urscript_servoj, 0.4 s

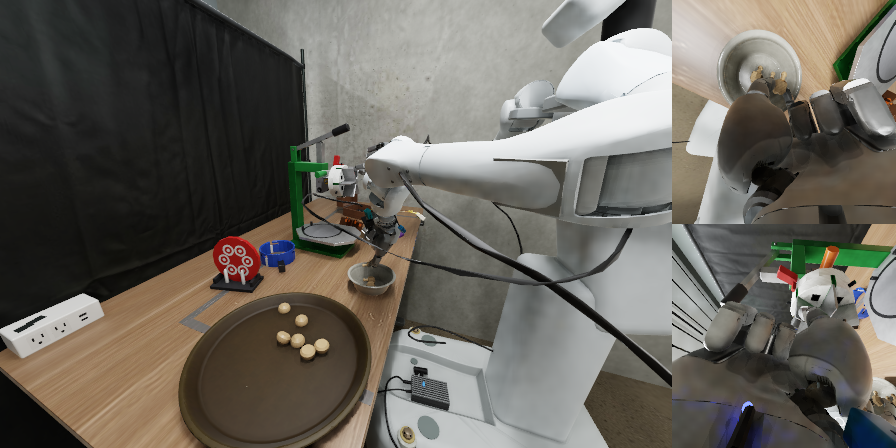R joints -55 -57 -26 -137 -113 4 -2, 502 -15 306, 94 17 -30, -3 -81 -58, 0, tips -13 -152 237, -13 -160 237, -3 -140 142, 17 -141 135, 35 -148 125. L joints 36 69 33 -120 86 -58 6, 395 179 65, 49 17 -86, 10 -99 -14, 16, tips -56 152 220, -57 179 223, -30 149 127, -9 151 124, 10 157 116. Camera 279 780 407, 33 -88 -34, -94 -35 -1
servoj([-0.9674, -0.9914, -0.4456, -2.3905, -1.9778, 0.0654, -0.0386]) # right
rq_move(254) # right
set_thumb([-0.013, -0.152, 0.237]) # right
set_index([-0.013, -0.160, 0.237]) # right
set_middle([-0.003, -0.140, 0.142]) # right
set_ring([0.017, -0.141, 0.135]) # right
set_little([0.035, -0.148, 0.125]) # right
servoj([0.6218, 1.2028, 0.5719, -2.0974, 1.5094, -1.0171, 0.1023]) # left
rq_move(213) # left
set_thumb([-0.056, 0.152, 0.220]) # left
set_index([-0.057, 0.179, 0.223]) # left
set_middle([-0.030, 0.149, 0.127]) # left
set_ring([-0.009, 0.151, 0.124]) # left
set_little([0.010, 0.157, 0.116]) # left

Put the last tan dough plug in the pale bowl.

servoj([-0.9274, -0.9696, -0.4562, -2.3494, -1.9691, 0.0811, -0.0544]) # right
rq_move(255) # right
rq_move(255) # left
